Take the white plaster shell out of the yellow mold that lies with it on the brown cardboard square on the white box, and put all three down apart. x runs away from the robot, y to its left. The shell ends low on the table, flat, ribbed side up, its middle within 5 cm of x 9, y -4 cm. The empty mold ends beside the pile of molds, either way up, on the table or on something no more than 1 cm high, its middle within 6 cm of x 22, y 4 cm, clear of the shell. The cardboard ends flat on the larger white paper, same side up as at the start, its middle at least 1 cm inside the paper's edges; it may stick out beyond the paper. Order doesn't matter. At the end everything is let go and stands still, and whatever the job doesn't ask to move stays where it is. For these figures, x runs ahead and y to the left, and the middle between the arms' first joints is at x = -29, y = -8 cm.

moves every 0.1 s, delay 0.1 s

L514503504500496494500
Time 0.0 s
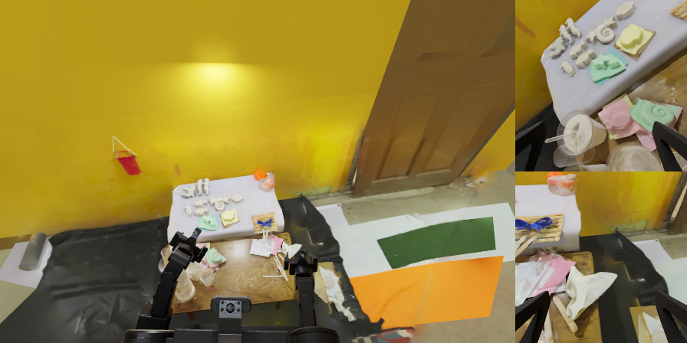C545 R547773388503536593600499498099e554770267 L430743389502560580585541467099e396761296

R497501499 L526505509500491488500
R497501499 L530506507500495489500
R498501499 L530508508499495490500
R498501499 L524508511499490489500
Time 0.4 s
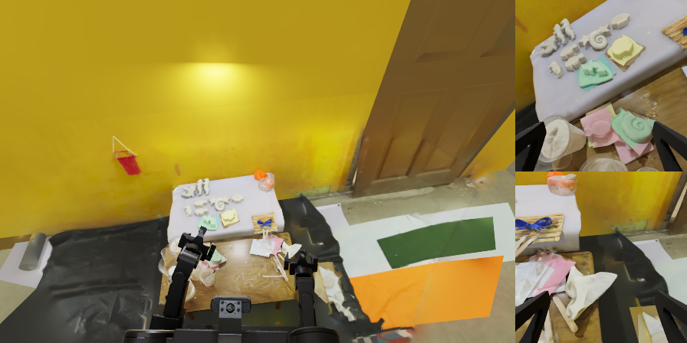C545 R547773388503536593600499498099e554770267 L438744391502559581592530476099e408765297

R498501499 L527507509499496490500
R498500500 L530507511500496490500
L523507515500490489500
L534511519499491484500
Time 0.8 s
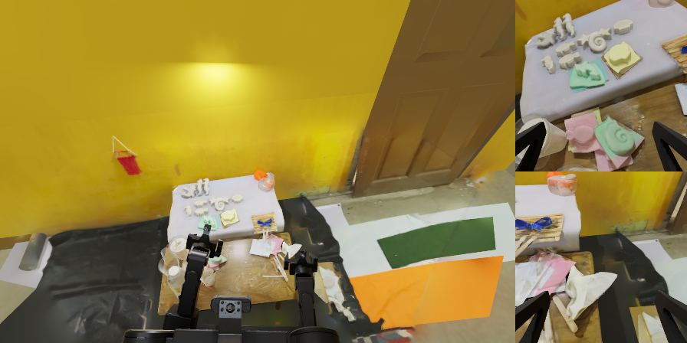C545 R547773388503536593600499498099e554770267 L446747394500558581598517488099e421768298

L533511522500491484500
L521515528495493492500e516493525
L517519532490497497500e501488537
L512515536490500502500
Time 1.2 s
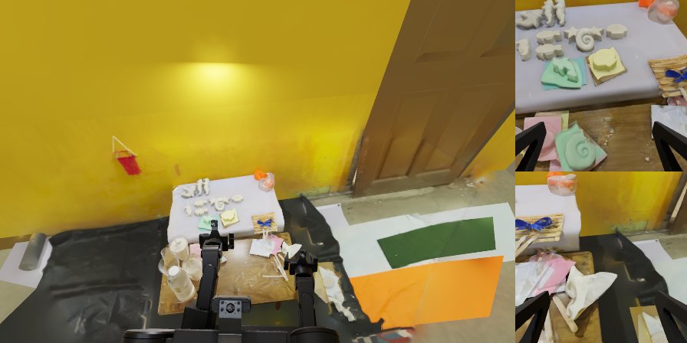C545 R547773388503536593600499498099e554770267 L457752402501561579600498500099e436768303

L505518535490498501500
L503521535490498500500
L503520536489498499500e494481538
L500512523493498499500e488485527
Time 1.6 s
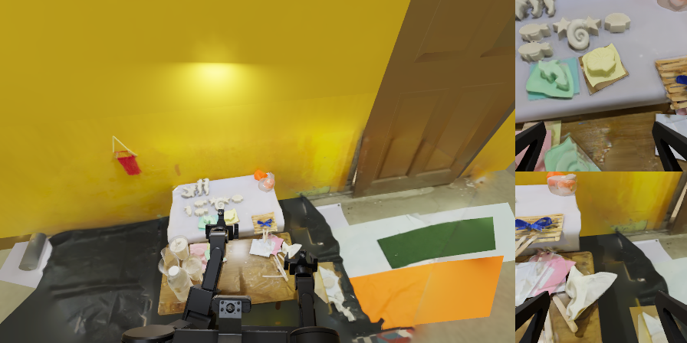C545 R547773388503536593600499498099e554770267 L460758415499571571600499502099e436762316

L496511524494499503500
L495517528492498501500
L497518534491498501500
L497509524494498500500e494481526
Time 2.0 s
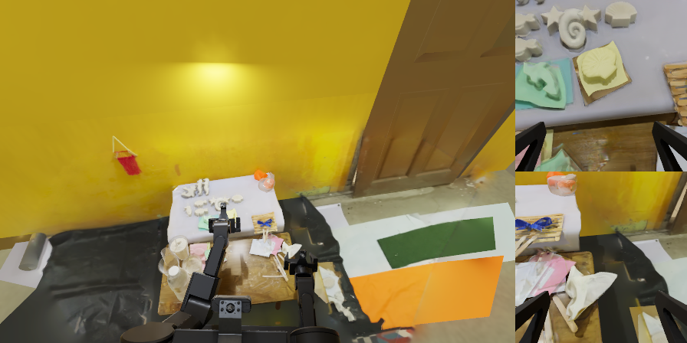C545 R547773388503536593600499498099e554770267 L460763425497577564600500504099e435756326

L499511518494498499500e493483521
L497510518495499502500
L493508518495498502500
L494505515496498501500
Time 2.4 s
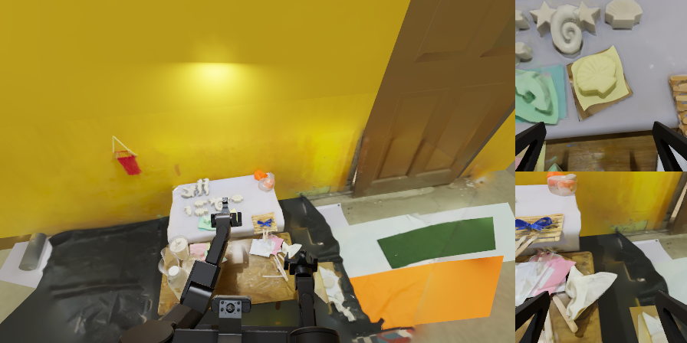C545 R547773388503536593600499498099e554770267 L461767432497581558600499506099e435750335

L497506512497499500500
L498505510497499500500e493487513
L497504509497499499500e492487513
L494500511
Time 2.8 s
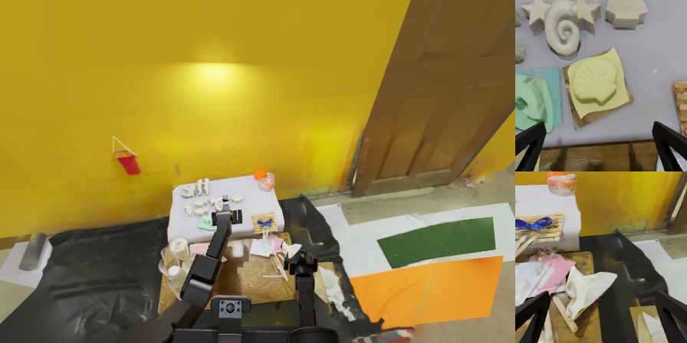C545 R547773388503536593600499498099e554770267 L462769435498584554600498507099e434746339

L492502510498499501500
L494503509498498501500
L495500507
L497499504e496493506
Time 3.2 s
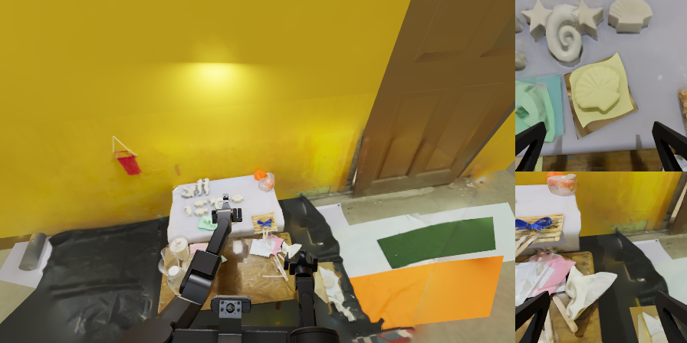C545 R547773388503536593600499498099e554770267 L461771438496585553600500508099e434744342

L497499503e495495505
L495497504
L493496504
L493497504
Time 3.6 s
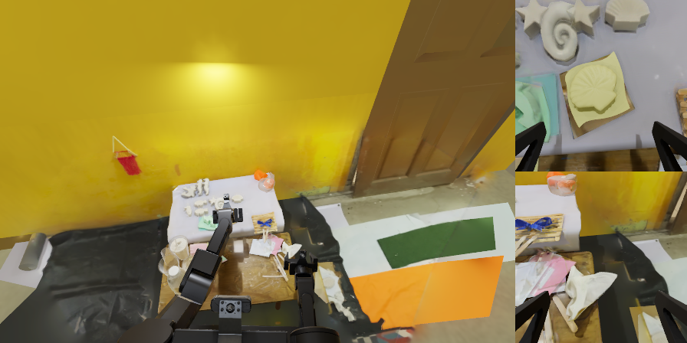C545 R547773388503536593600499498099e554770267 L462771438497585553600499508099e433743342

L496498502
L497500501
hold
hold
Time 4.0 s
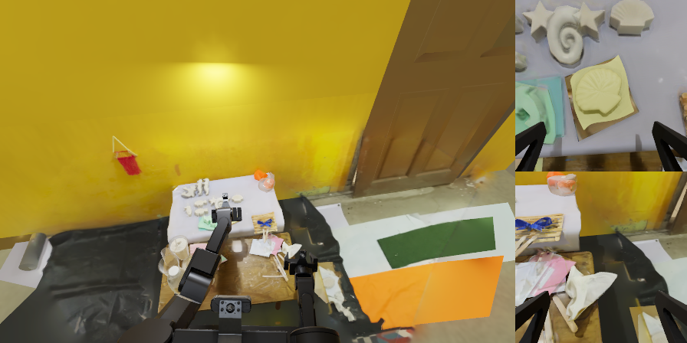C545 R547773388503536593600499498099e554770267 L461770439496585553600499508099e433742343

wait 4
L499510508
L498521517
L498531517498500500500
L499532513
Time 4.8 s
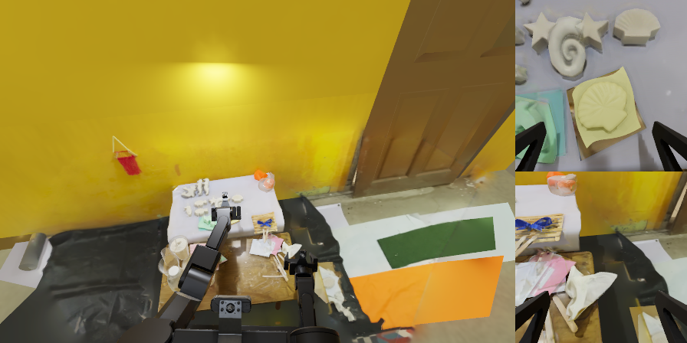C545 R547773388503536593600499498099e554770267 L458774444494583556600502508099e433739346

L505525506497500498500
L509517502497500498500
L510514502498500498500
L509513499497501498494
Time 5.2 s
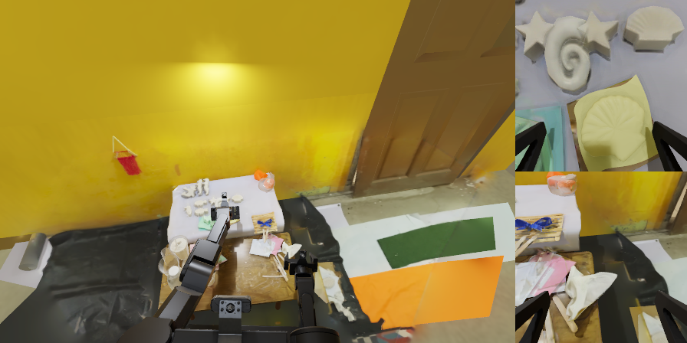C545 R547773388503536593600499498099e554770267 L457780450493582556600502509099e434734350

L508513494496501498494
L507511494498500498488
L506510494498500498488
L506511493497500498488
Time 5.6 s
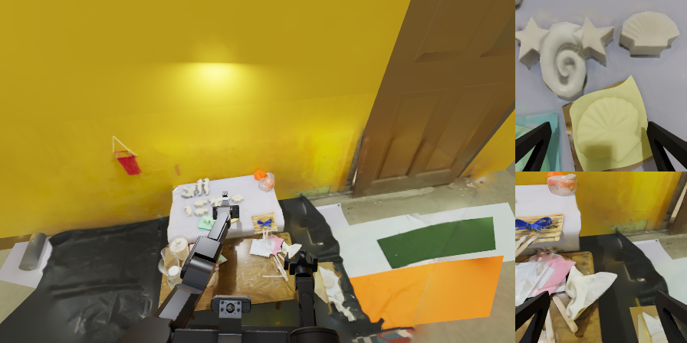C545 R547773388503536593600499498099e554770267 L458780451494582557600502508086e435732351

L504510494498500498488
L503509494498500499488
L501509494498500500488
L501508495498500500488
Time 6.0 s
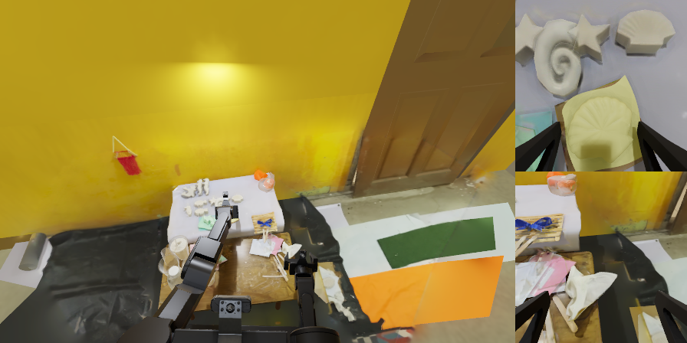C545 R547773388503536593600499498099e554770267 L458780450495583556600500508068e436732351

L501508495498500500488
L502508495498500500488
L502508495498501500488
L501509495498501500488
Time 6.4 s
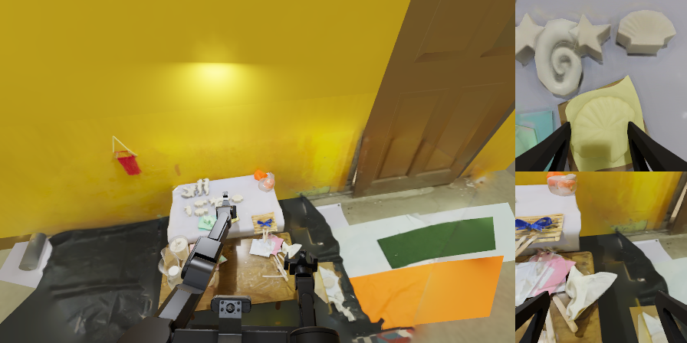C545 R547773388503536593600499498099e554770267 L459780450495583556600500508050e436732351

L500509495499500500488
L499508495498500500488
L500509495498500500488e497501500
L499509495498500500488
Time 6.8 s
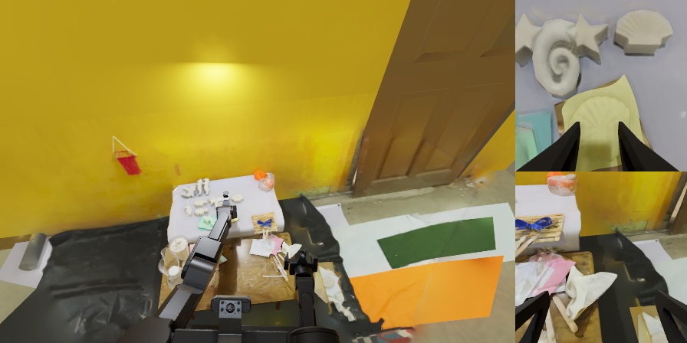C545 R547773388503536593600499498099e554770267 L459780450496583556600499509032e436732351

L500508495498501502488
L501508495498501501488
L502508495498501501488
L502508495498501501491
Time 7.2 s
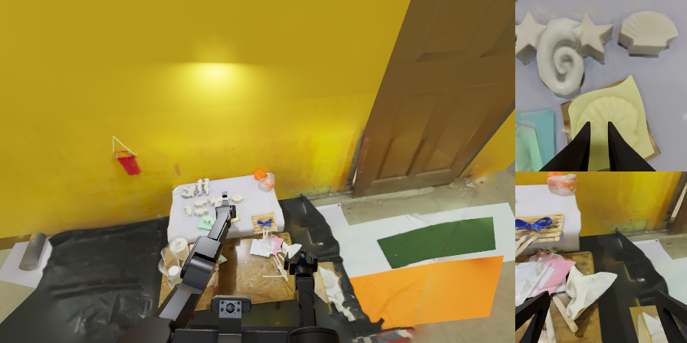C545 R547773388503536593600499498099e554770267 L458780450495583556600499510013e435732351

L502509495498501501493
L503508495499502501495
L503508495
L502509495
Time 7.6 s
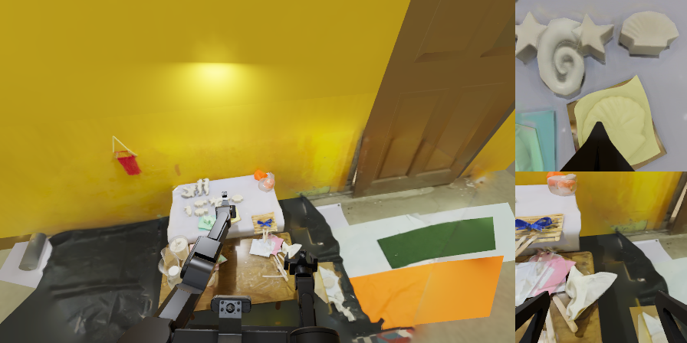C545 R547773388503536593600499498099e554770267 L458780450495583556600499510000e435732351

L502509495
L502509495
L502501495
L502494495
L501487497
L502479500
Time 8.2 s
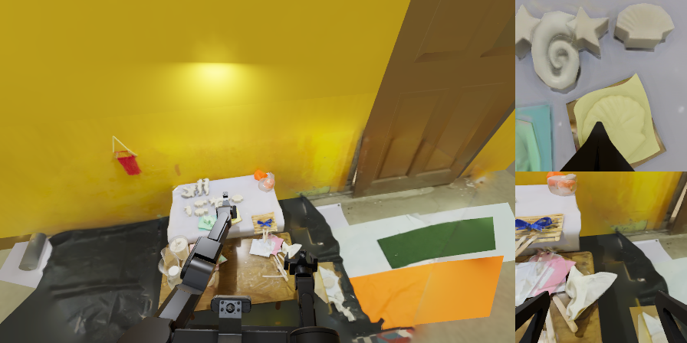C545 R547773388503536593600499498099e554770267 L460780448497585553600499509000e435732351

L499481503
L498483507504500501500
L496486507504500502500
L497487507503501502500
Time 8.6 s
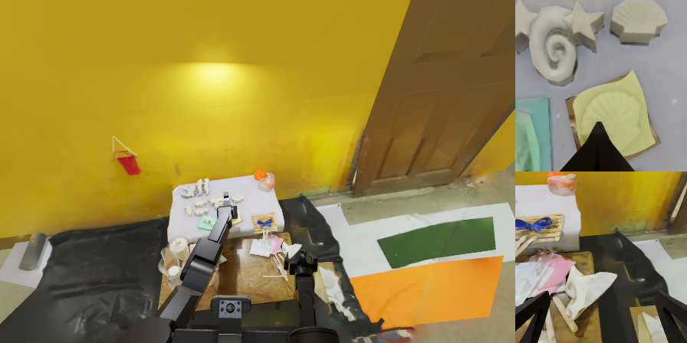C545 R547773388503536593600499498099e554770267 L461779447497586552600498509000e435734350

L497487507503501501500
L497487507503500501500
L497489505503500501500
L499490505
L500492504
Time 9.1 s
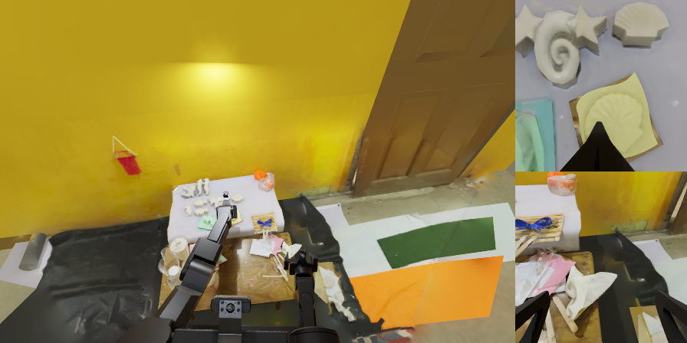C545 R547773388503536593600499498099e554770267 L460778448496585553600499508000e435733350

L499496502
L499497502
hold
hold
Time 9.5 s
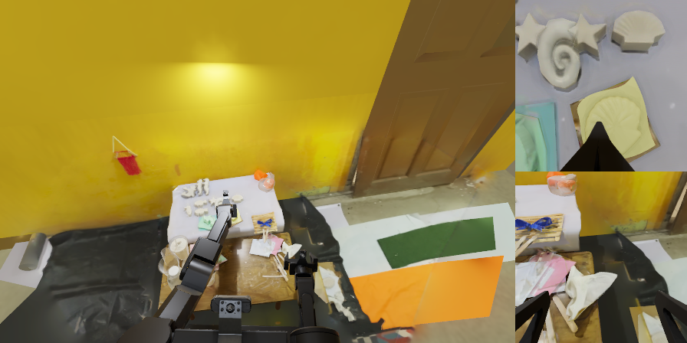C545 R547773388503536593600499498099e554770267 L460776448496584554600499508000e434733350

hold
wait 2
L503502500502500500540
L506502500504500500540
L507504498502500500540
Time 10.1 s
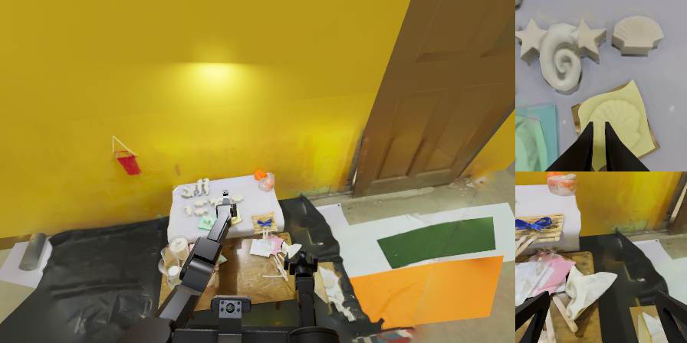C545 R547773388503536593600499498099e554770267 L459775449496583556600500508021e434733350

L511507497500501500540
L512510496499501500540
L511510495498501499540
L513510495498501499524
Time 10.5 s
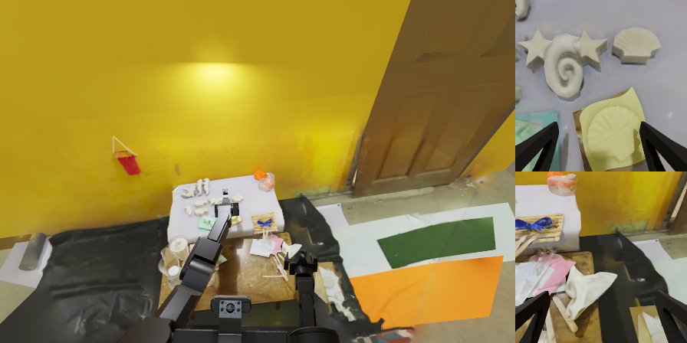C545 R547773388503536593600499498099e554770267 L459774450495581559600500509082e435733350

L513509496498501499509
L512510495e503497502
L510508495e502497502
L504504498
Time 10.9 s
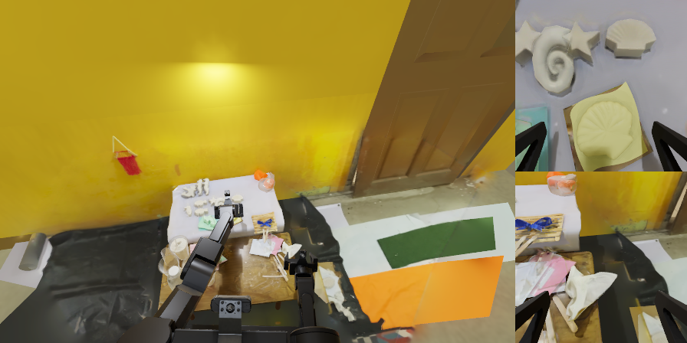C545 R547773388503536593600499498099e554770267 L463776449496582557600499508098e435733351

L502503499
L502503499
L502503498
L501502499
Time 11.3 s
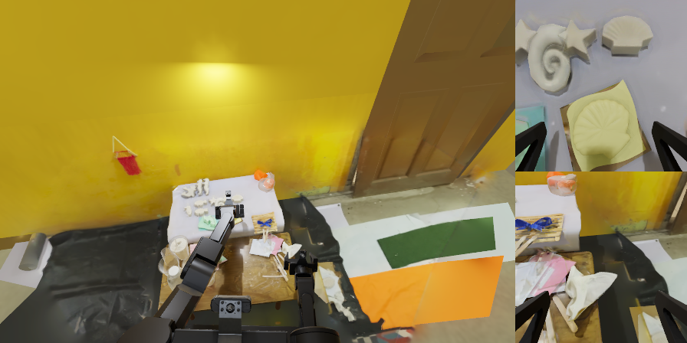C545 R547773388503536593600499498099e554770267 L463777449496582557600500508098e436732351

L501501499
L501501499
L502509499
L503517498
L504520496
L507517497
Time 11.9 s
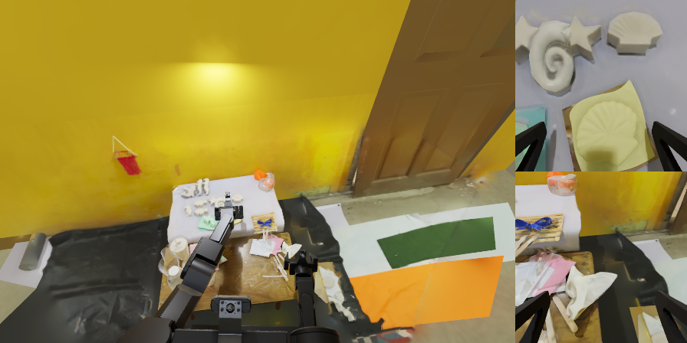C545 R547773388503536593600499498099e554770267 L462780449494581558600501509098e436732351

L507510498499501499494
L505504498499500499494
L504499500500500499488
L505498500500500499488
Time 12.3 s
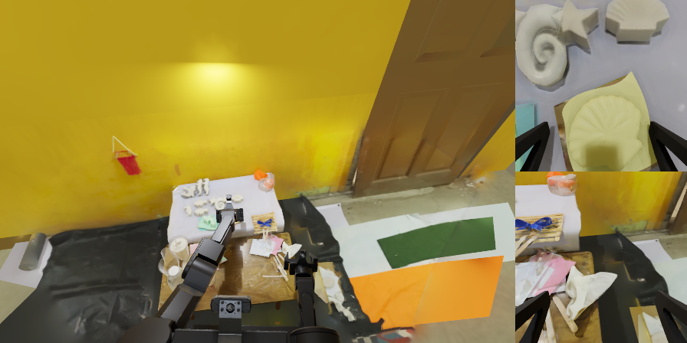C545 R547773388503536593600499498099e554770267 L462784448494582557600502508090e437732351

L505498500500500499488
L505498501500500499488
L503498501500500499488
L502499500500500499488
